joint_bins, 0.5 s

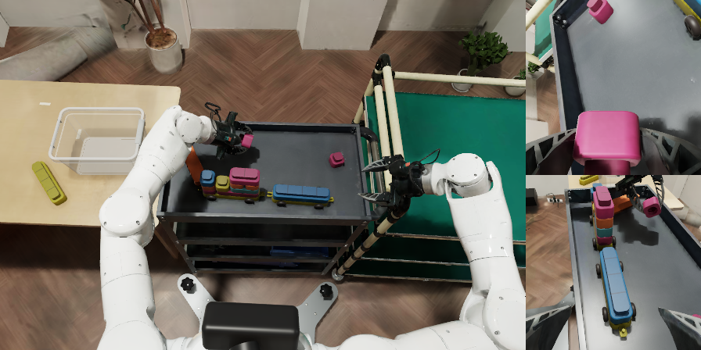R joints -9 -16 10 -76 50 7 77, 459 -285 296, 19 77 -61, 98 -21 4, 67. L joints 9 -69 5 -35 -27 -26 -52, 642 49 190, 26 -66 -70, -79 26 -55, 42. Camera 8 -3 1199, 45 0 -89, 4 -100 3

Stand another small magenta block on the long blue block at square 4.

128 128 128 128 128 128 128 229 120 116 139 124 165 81 150 0
